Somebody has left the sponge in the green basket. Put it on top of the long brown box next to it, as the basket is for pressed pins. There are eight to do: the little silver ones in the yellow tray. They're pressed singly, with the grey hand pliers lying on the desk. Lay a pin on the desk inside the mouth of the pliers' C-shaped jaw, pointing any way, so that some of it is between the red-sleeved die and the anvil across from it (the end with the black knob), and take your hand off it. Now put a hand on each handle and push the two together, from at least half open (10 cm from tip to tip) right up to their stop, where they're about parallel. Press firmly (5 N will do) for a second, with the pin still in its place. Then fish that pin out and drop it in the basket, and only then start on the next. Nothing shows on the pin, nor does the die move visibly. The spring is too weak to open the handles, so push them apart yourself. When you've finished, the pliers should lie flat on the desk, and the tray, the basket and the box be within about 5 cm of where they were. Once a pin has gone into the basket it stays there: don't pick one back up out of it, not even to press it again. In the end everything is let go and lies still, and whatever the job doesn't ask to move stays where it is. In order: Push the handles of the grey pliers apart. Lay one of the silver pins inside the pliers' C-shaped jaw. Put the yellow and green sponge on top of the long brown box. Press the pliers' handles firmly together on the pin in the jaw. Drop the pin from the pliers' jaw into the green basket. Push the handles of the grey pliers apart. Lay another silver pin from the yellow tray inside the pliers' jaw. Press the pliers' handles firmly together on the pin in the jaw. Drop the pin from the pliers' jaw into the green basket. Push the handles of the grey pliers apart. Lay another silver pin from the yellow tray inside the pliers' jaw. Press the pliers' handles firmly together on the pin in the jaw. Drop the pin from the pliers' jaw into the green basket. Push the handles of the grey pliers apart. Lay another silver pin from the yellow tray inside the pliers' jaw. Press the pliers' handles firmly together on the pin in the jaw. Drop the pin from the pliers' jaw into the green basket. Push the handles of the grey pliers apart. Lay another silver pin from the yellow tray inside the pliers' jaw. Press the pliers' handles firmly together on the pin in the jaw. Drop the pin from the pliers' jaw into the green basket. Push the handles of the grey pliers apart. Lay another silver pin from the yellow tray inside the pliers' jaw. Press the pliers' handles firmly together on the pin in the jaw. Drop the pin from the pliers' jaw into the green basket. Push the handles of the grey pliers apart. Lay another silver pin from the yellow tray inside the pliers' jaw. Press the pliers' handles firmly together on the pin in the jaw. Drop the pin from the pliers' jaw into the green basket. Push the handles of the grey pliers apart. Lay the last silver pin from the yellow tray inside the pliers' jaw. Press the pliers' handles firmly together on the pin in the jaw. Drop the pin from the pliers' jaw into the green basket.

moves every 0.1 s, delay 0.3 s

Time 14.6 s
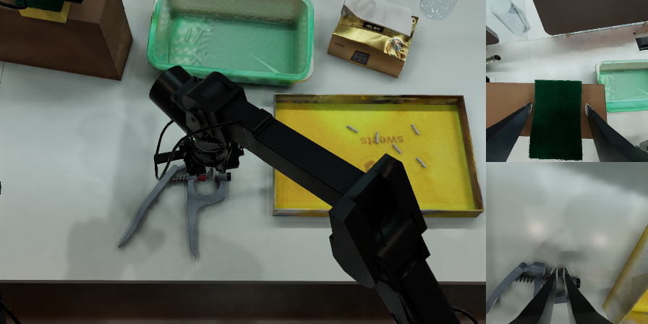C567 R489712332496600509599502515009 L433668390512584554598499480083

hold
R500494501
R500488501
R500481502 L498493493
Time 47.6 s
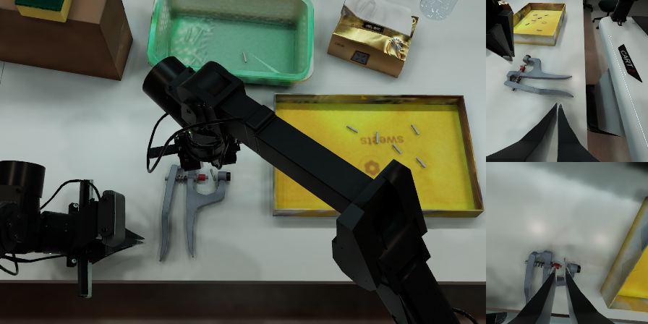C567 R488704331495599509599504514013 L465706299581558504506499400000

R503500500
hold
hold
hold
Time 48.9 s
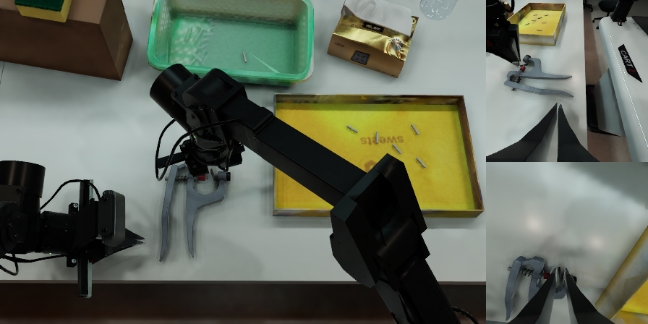C567 R490711331497600508597501525013 L465706299581558504506499400000

R498500500500500501488
R498500500
R498501500
hold
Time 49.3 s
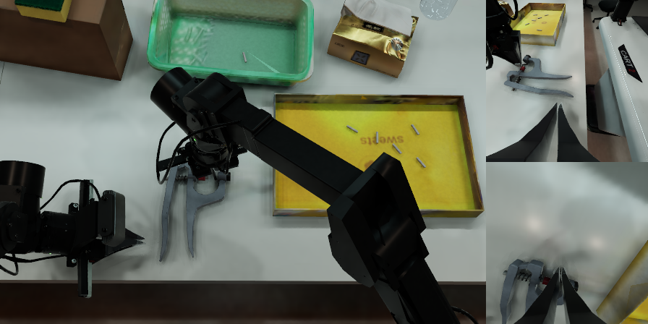C567 R490713331497600508597501526003 L465706299581558504506499400000

hold
hold
hold
R500492500
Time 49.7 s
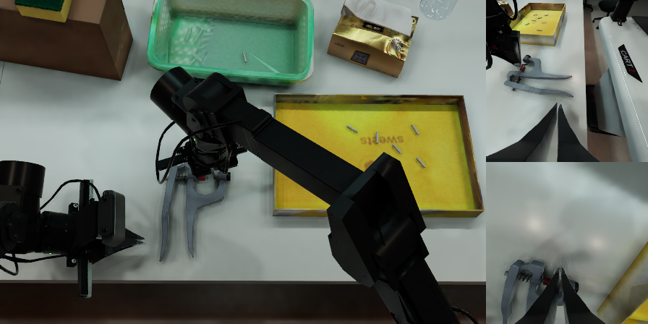C567 R489713332496600509597501526003 L465706299581558504506499400000

R500485500
R501469504502500501499 L502500501499495501500
R503457509504501502499 L504500501497491503500
R508449523509501505499 L507500504492479508500
R512447535513502507499 L509501507487469513500
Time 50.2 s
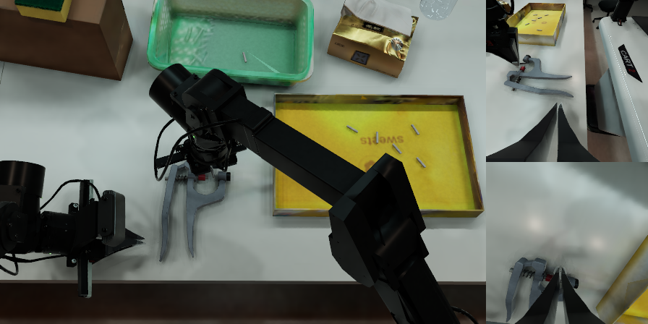C567 R489710332496600509597502526003 L465706299581558505506499400000

R516464550516502508499 L509500510483460515500
R517480559518502509499 L507501511482454516500
R516491564518502509499 L505501511482452516500
R516493566518502509499 L504500512482451517500
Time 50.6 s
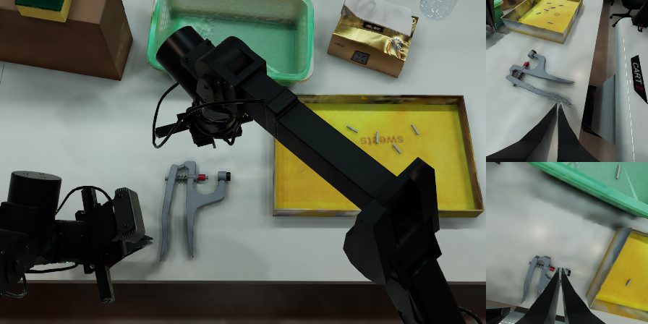C567 R491694341489598519597507525003 L470705299572567517530492405000

R513495567517501509499 L503500511483450517500
R514500567515500508499 L501502508483451517500
R511516556510499505499 L500502507485453517500
R508529545507499503499 L500502506486456516500
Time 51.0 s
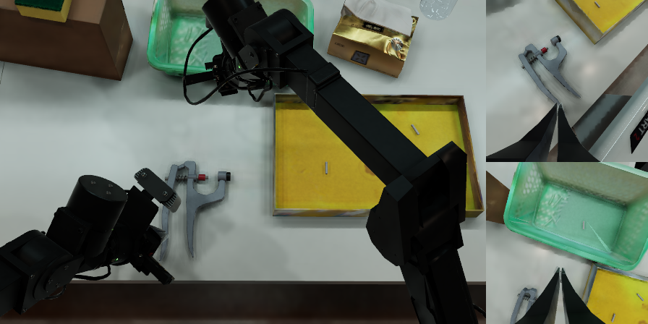C567 R498692364479590539597512523003 L474704301543585530575484436000

R502529526503499501499 L499505506492470512500
R500521516 L500509505497483507500
R498503509503499501499 L498506504501493504500
R498494507504499502499 L498501505502496503500
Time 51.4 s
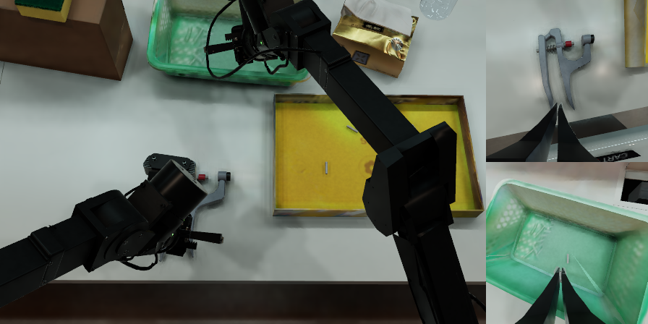C567 R503702382476585547596515523003 L478705302512596525598492484000

R498493505503500501499 L497499506503498502500
R499493503 L497499505503498502500
R499492503 L497500505503499502500
R500494503 L497500505503499502500
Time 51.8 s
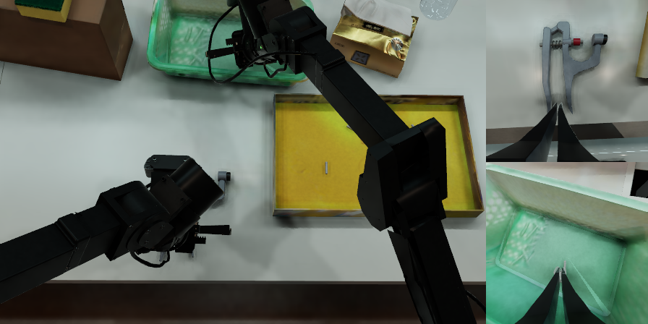C567 R503707385475585547596515524003 L479707302507597522600495493000

R500494503 L497500504502499502500
R500494502 L498500502
R500495502
R500497501
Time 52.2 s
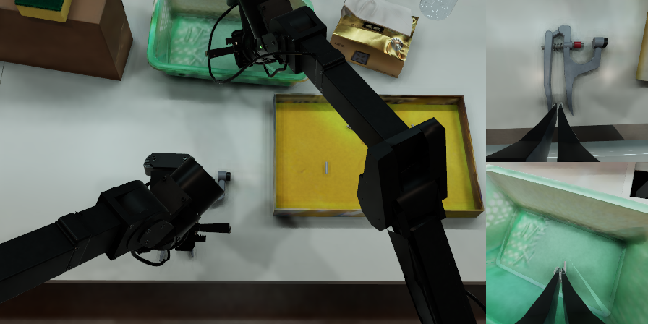C567 R503706385475584547596515524003 L478707303505597523600496493000

R500498501
hold
hold
hold
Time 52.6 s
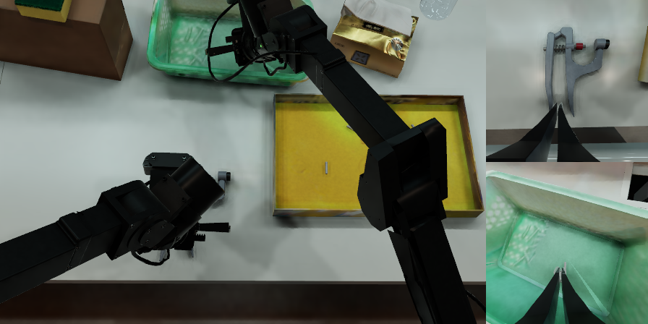C567 R503705385475584548596515524003 L478707304504597524600497494000

R500500500500500500514 L499507499500500500514
R500500500500500500512 L499515498500501500506
R500500500500499500508 L499519498
L501519500
R502491496499500500500 L502511501501500499517
R503483493498501500500 L501504501501500499518
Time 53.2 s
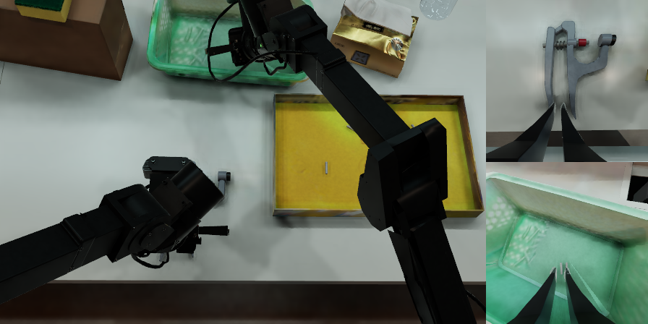C567 R503705386475584548596515524013 L477710303504597524600498494006

R514469482493504498500 L498500501501502499525
R524460473489507496500 L493500500501504500516
R541474461485509494500 L491500500500506500522
R553493454483510493500 L491500500500508500515
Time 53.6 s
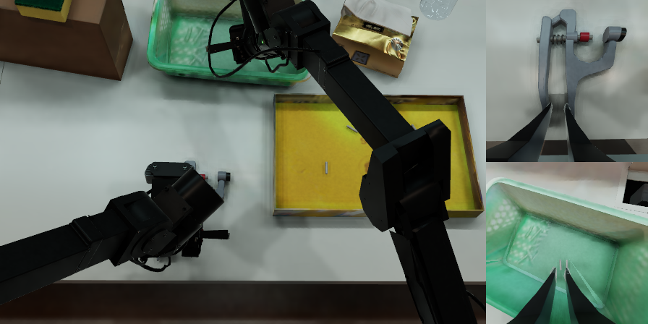C567 R504701384475584548596515524014 L477714303504597524600497494022

R549509445481511493500 L492500500500509500522
R542514441481512493500 L493500501500510499515
R532515436482511494505 L493500502500510499522
R528516434483510494505 L493500502500510499515
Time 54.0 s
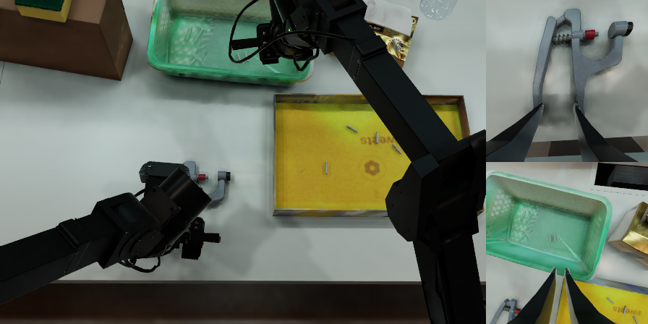C567 R518690370485592536599512512014 L474714303505597525599498487049

R527521436486508495500 L496500501500507500509
R525526439488507496500 L500499500500504500500
R516527460494504498500 L501491499500502499495
R508525479498502499500 L501483499500501499494
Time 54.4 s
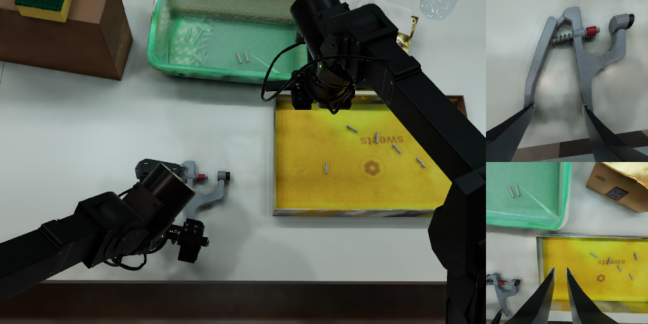C567 R530694347495598517600505497018 L471714304508597524597498477073

R502516493 L496479502503507497482
R501508497 L490481503506513494485
R501504498 L483488504511527489475
R501504496 L483493506516538485482
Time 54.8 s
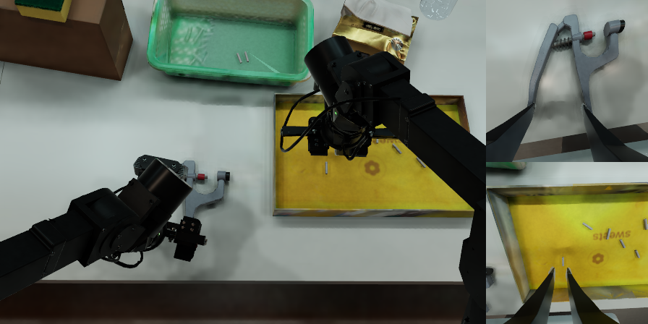C567 R536702334498599510600503493018 L471710304509596525597497475067

R501503497 L486496509521545483476
R501502498 L490495509524548481484
R501502498 L491497508524547481476
R501502498 L491499507524546482484
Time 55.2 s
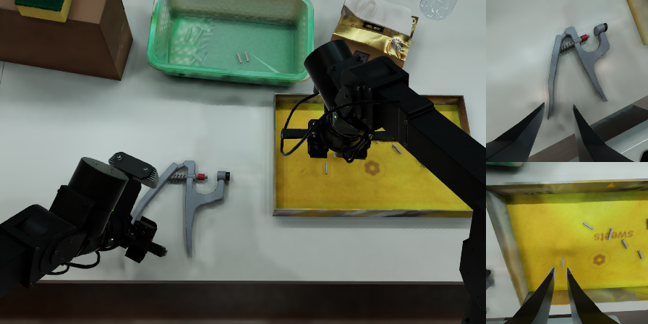C567 R536703334498599511600503493018 L462707306529590531584491447037

R501502499 L494500505519536486483
L497499503515526489491
L502496501509515493500
L504496499505507495500
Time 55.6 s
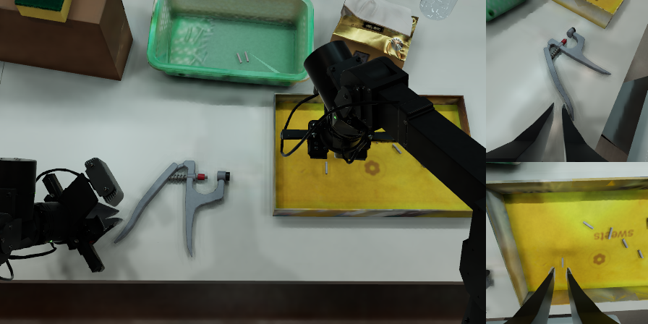C567 R536703333498599511600502493018 L455709309562574527547493412006

L505495499503503496500
L505495499502502497500
L505496498501502497500
L504496499501502497500
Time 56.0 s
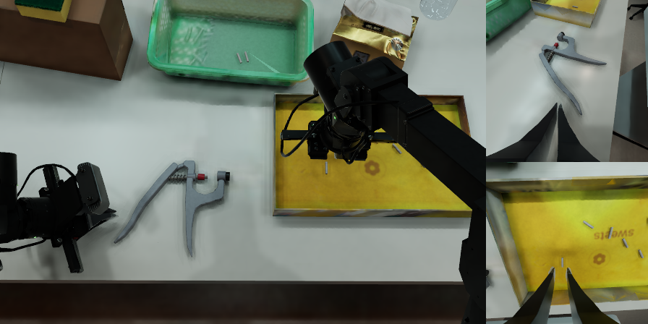C567 R536703333499599510600502493018 L454709311570568523532499405000

L503497499501502497500
L502498499
hold
hold
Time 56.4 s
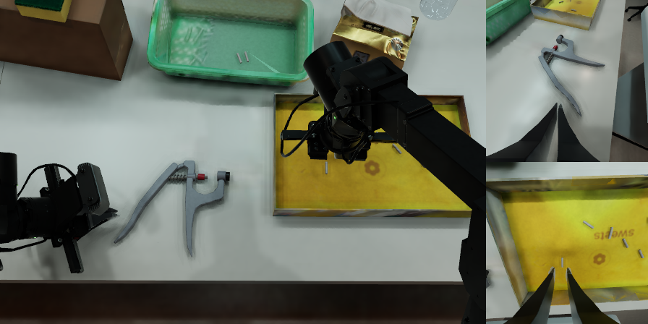C567 R536703333499599510600502493018 L454709310571566523531500405000

hold
R500508502500500500494
R501517504500500500495
R501523504
R500523504
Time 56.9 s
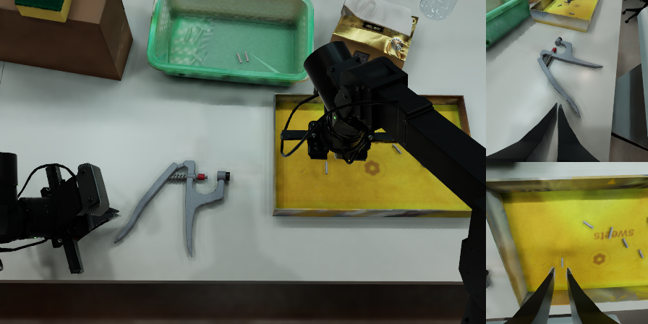C567 R536703333499599510600502492017 L455708310572565522530500405000

R498513503
R498504503
R499500503501500501487
R499501503501500501487
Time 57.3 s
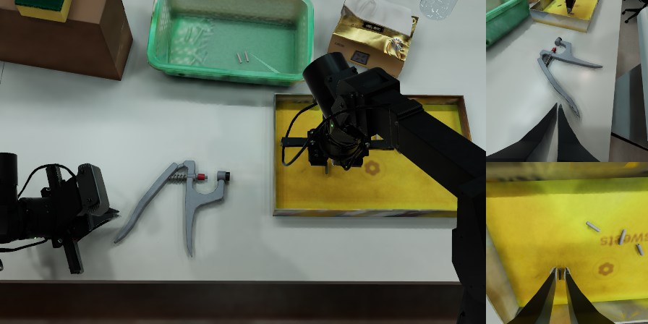C567 R537711333499600509600502492013 L455708310572565522530499405000

R500501502
hold
hold
hold
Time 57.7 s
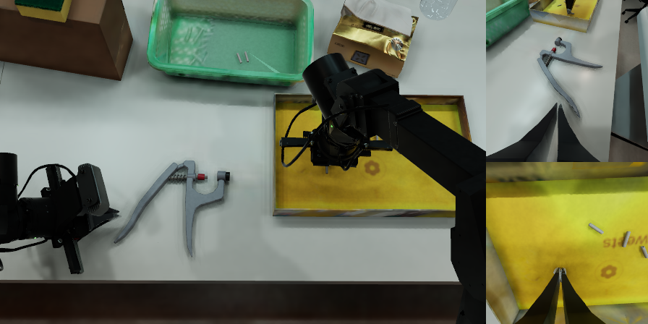C567 R537711334498600509600503492003 L455708310572565522530499405000

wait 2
R500491501
R500482501501499500499
R492465499500497500499
R482451496499494500499
R457463492499492500499
R439483488498491500499
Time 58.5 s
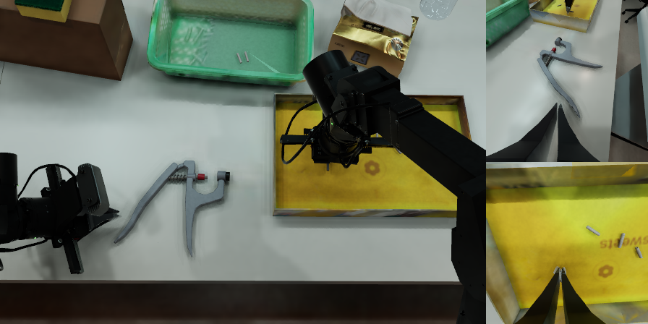C567 R537709335499599510600502492003 L455708310572565522530499405000

R428499486497492500499
R429503487497493500499
R432504489497495501499
R436506489497497500499
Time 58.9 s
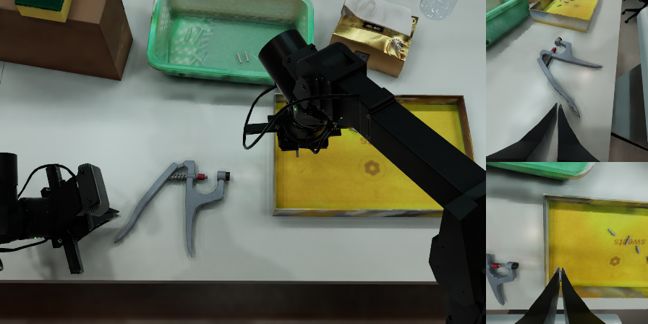C567 R523698335498599512600502502003 L455708310572565522530499405000

R456510490
R475512490
R492505494
R498499498
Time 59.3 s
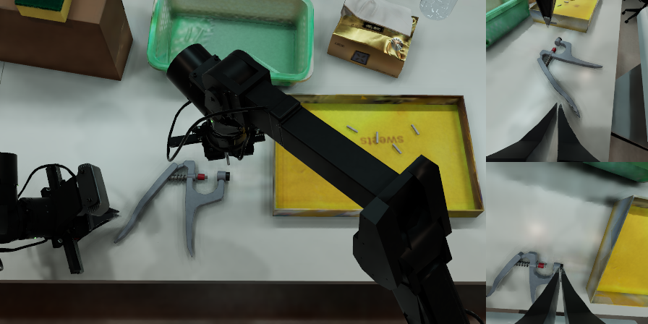C567 R493702333497599511599502512003 L455708310572565522530499405000

R500495498
R500496497
R501497496
R501496496
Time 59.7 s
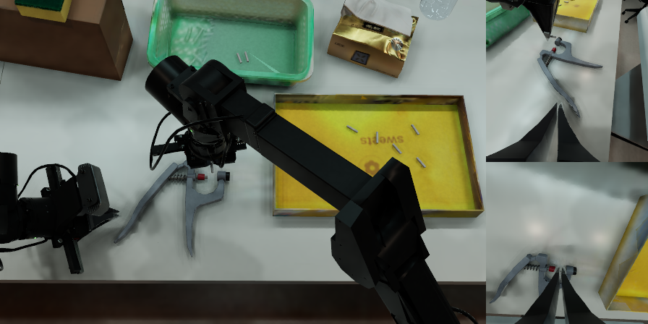C567 R489705332497600510599502511003 L455708310572565522530499405000

R500497497
R500497498
R499497499
R499498499
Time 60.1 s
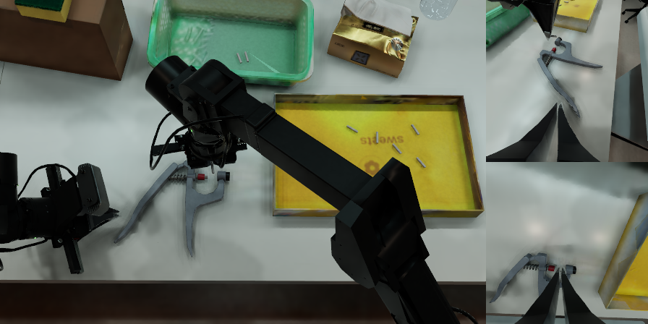C567 R490705331498600509599501511003 L455708310572565522530499405000

hold
hold
hold
R498508501501498501499
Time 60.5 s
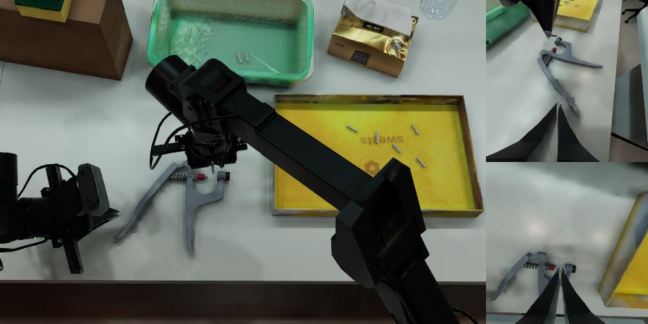C567 R490705331498600509599501510003 L455708310572565522530499405000

R497516502501497501499
R497521503
R498522502
R499517501
R499510501
R499505501500499500514
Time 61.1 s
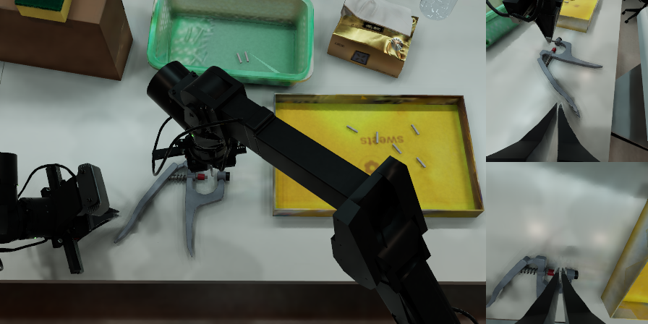C567 R489709331497599509599502512003 L455708310572565522530499405000

R500505501499499499507
R500505501
R501505500
R501503499
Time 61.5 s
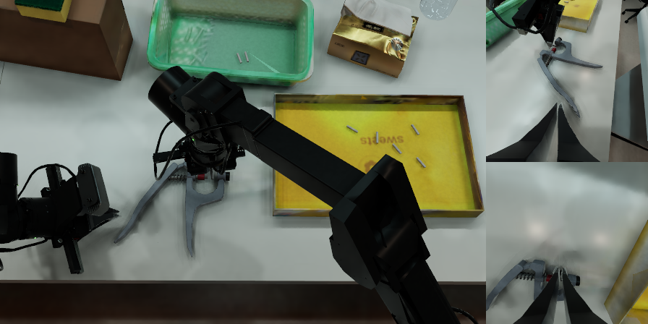C567 R489711331496599510599503512008 L455708310572565522530499405000

R501502500
R501502500
R501495501
R500488502
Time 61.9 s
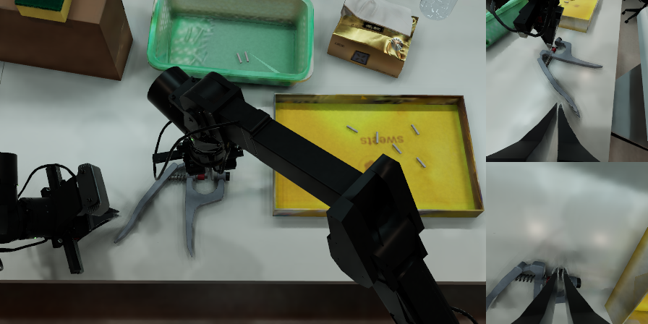C567 R489712332497600509599502513008 L455708310572565522530499405000

R500480502
R500477501
R501482492504492504500
R501487483508484509505
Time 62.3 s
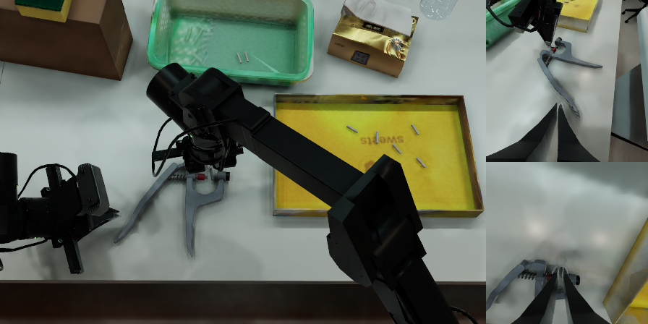C567 R489709332497600509599502513008 L455708310572565522530499405000

R495489479514474515510
R488489481519467521508
R488493482521463523507
R488495484522462523505
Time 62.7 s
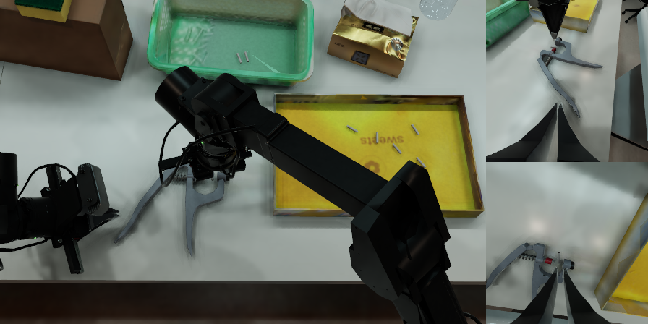C567 R491705327491599512597506525011 L455708310572565522530499405000

R488494485522462524507
R488494484522462524505
R489493482522461524507
R489493480522461524505
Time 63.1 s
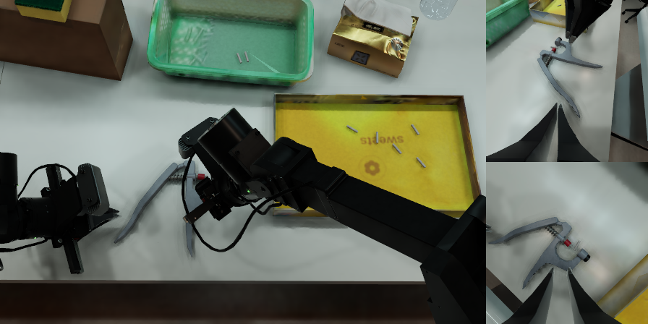C567 R490705317459589520573518566022 L455708310572565522530499405000

R489494479521464523509
R490495478520466521506
R492499483514478515500
R494504488508488508500
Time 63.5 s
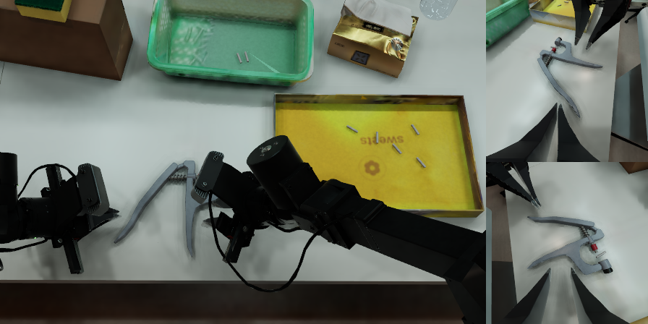C567 R489706309430570512531515594031 L455708310572565522530499405000

R495502494504496504500
R496498497502498503500
R497497499501499503500
R498498500
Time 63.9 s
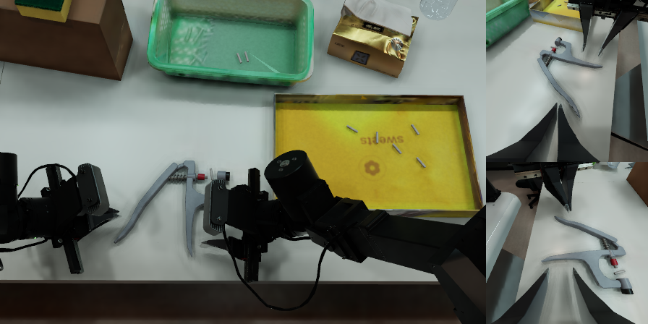C567 R487708303419559503506504600035 L455708310572565522530499405000

R498498499
R498497499
R498498499
hold
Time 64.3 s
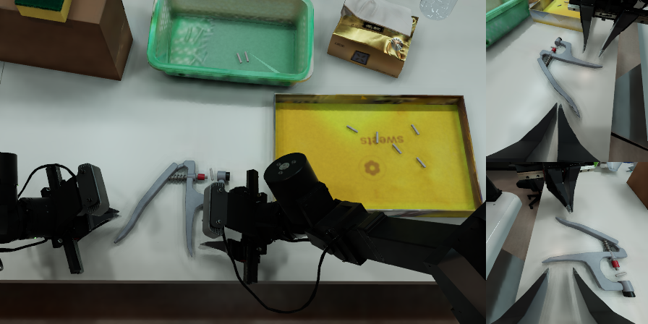C567 R487708303418557503505503600035 L455708310572565522530499405000

hold
hold
hold
R498505500 L501506500
